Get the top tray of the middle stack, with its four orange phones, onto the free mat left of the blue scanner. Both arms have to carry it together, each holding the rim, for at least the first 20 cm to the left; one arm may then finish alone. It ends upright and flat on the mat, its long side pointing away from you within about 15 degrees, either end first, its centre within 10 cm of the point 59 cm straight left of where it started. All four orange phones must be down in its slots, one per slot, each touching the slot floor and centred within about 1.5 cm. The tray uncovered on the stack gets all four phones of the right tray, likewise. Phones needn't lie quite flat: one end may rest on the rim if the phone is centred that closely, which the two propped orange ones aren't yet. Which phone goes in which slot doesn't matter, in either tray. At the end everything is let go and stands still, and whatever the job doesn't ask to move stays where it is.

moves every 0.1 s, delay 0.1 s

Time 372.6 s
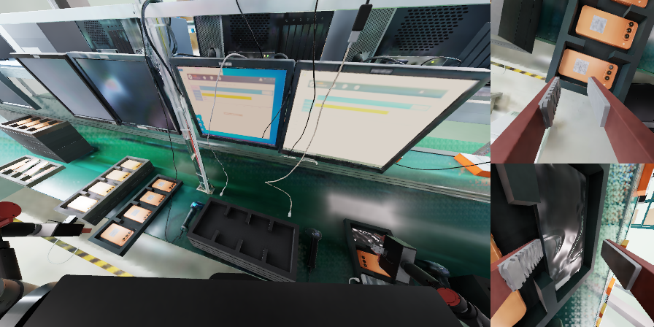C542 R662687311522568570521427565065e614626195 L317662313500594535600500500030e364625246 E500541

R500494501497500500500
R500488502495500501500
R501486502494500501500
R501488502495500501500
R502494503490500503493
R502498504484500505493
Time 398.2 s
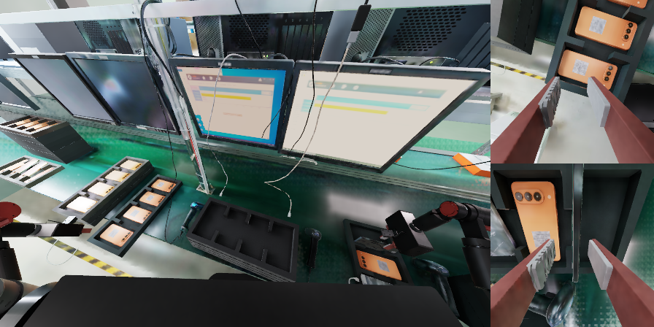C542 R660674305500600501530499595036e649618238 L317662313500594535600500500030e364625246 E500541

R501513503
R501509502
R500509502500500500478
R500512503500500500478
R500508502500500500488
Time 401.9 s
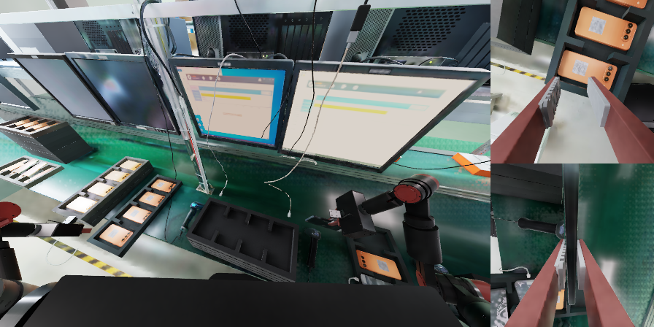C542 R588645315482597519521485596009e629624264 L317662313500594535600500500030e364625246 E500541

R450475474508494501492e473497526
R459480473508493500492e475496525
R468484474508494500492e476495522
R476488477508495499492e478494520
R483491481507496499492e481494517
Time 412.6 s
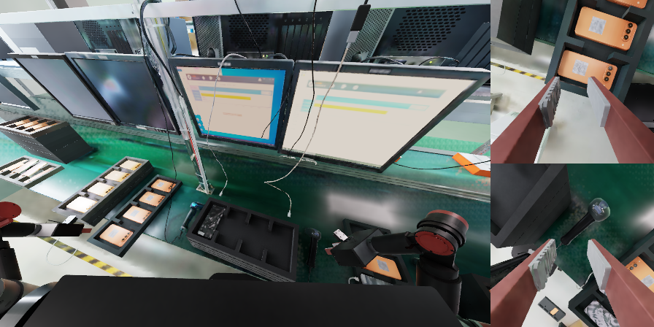C542 R583649292481596521589508545034e624633244 L317662313500594535600500500030e364625246 E500541

R513511504494491497500e507496504
R516513504494490496500e509496505
R518515503492489497500e510495505
R521517503491487497500e510494506
R524517503490486497500e511493507
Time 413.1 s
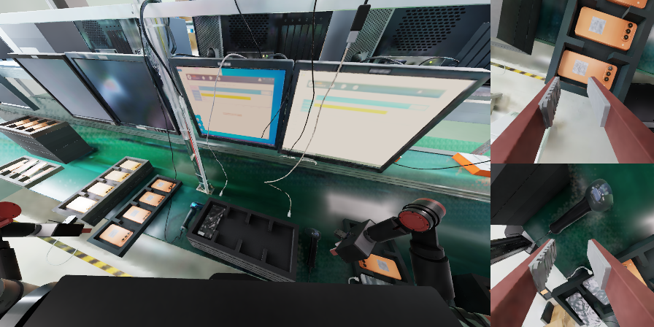C542 R591656293484599504579510561034e628630247 L317662313500594535600500500030e364625246 E500541

R527517502489486498500e512492508
R529518500489485499500e513492506
R531518498488485500500e513492506
R533517496488486502500e513491507
R534515494488487503500e513490506
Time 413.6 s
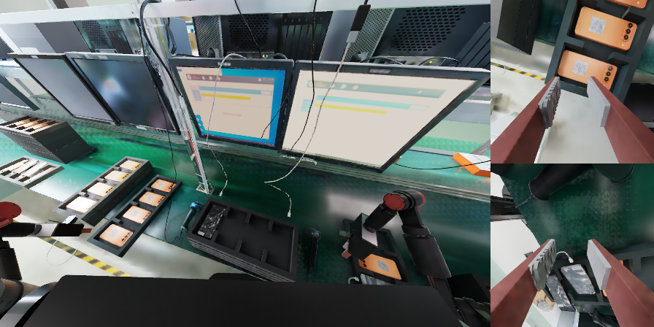C542 R607666293488597479558524578034e635626251 L317662313500594535600500500030e364625246 E500541

R534514492487488504500e513490507
R534513491488488505500e513489507
R535510489488489506500e513489505
R534508487489491507500e512489505
R532507486490493508500e512490503
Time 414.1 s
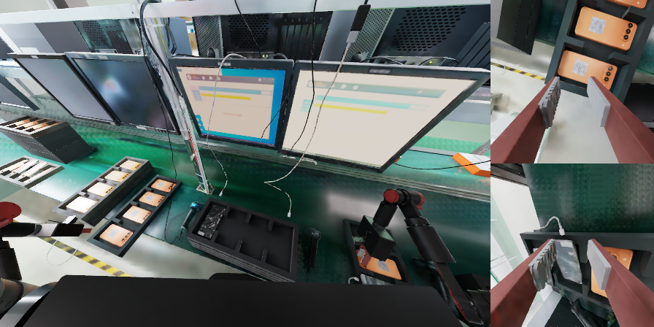C542 R625673288486588455535547581034e642621254 L317662313500594535600500500030e364625246 E500541

R530505485491494508500e511490503
R528503485492495508500e510491503
R525502485493496509500e509491503
R522500486494497508500e508492502
R519500487495498507500e507493502
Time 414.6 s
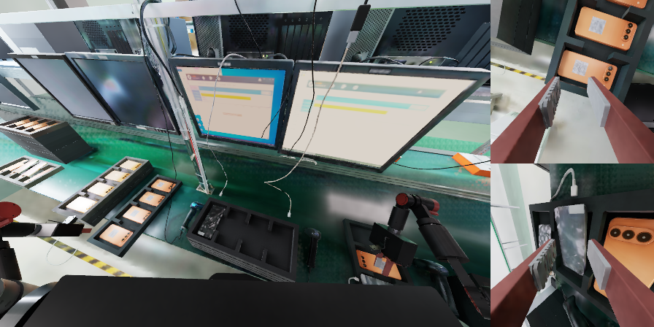C542 R640676279478577440517564575034e647616255 L317662313500594535600500500030e364625246 E500541

R516500488496499507500e506494501
R512499490497499505500e505495501
R509499493498499504500e504496500
R505500496e502498500
Re501499500
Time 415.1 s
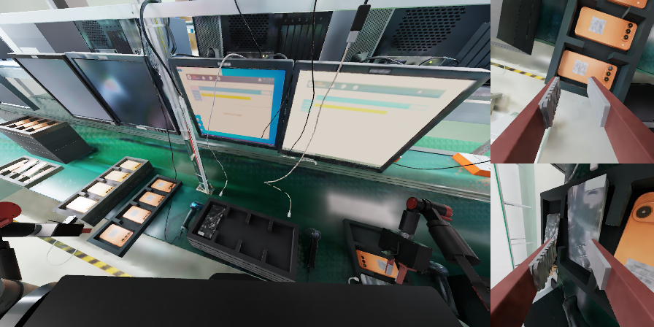C542 R647675274472571435508569572034e650613256 L317662313500594535600500500030e364625246 E500541

hold
hold
hold
hold
R500503500500500500511
R499505500500500500511
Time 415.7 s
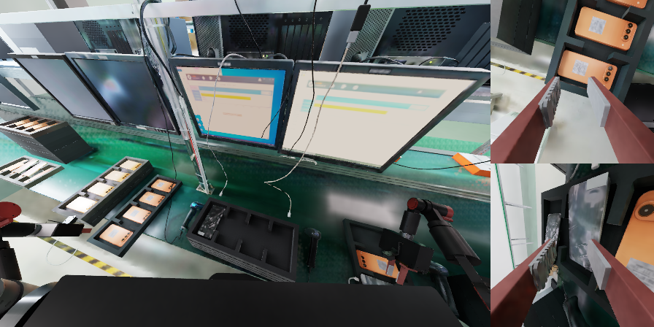C542 R647675273472570435508570571038e650613256 L317662313500594535600500500030e364625246 E500541

R499505500
R499505499
R499505499
R499504499
R499503500
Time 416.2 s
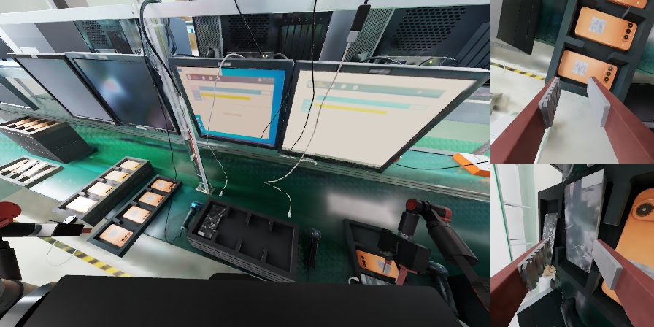C542 R647677274472571435508569572045e650614256 L317662313500594535600500500030e364625246 E500541

R500504500
R500504499
R499503499
R499503500
R499504500
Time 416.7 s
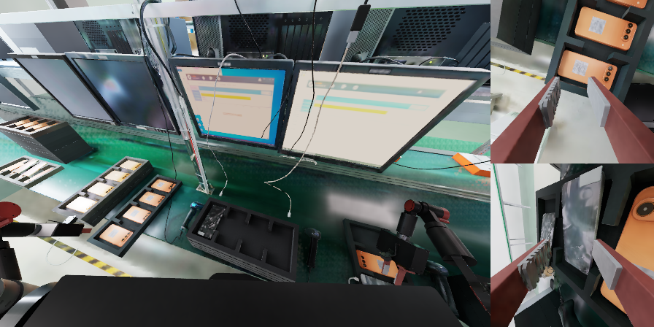C542 R646679274472571435508569572045e649614256 L317662313500594535600500500030e364625246 E500541

R499504500
R499503500
R500503499
R500503499
R500502500
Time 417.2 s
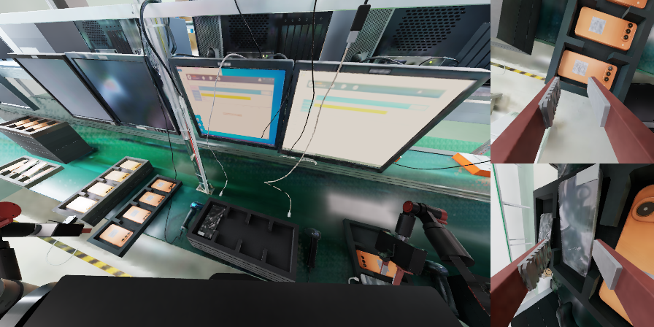C542 R646681274472571435508569572045e649614256 L317662313500594535600500500030e364625246 E500541

hold
hold
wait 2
R499506499
R498512498500501500500
R498512498
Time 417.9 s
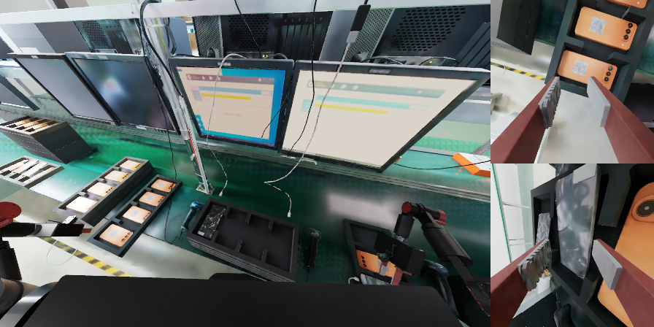C542 R646683273472571435508569572045e648615256 L317662313500594535600500500030e364625246 E500541

R498511497
R497512497500501500500
R498508498
R499505498
R499506497
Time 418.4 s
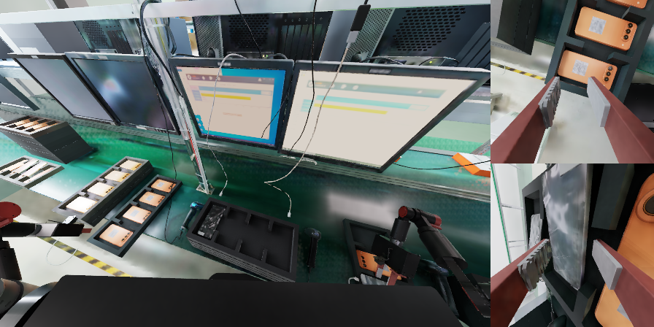C542 R645689272471571436509569572045e647616256 L317662313500594535600500500030e364625246 E500541

R498504495
R497502492
R498500491
R498500491
R498500491
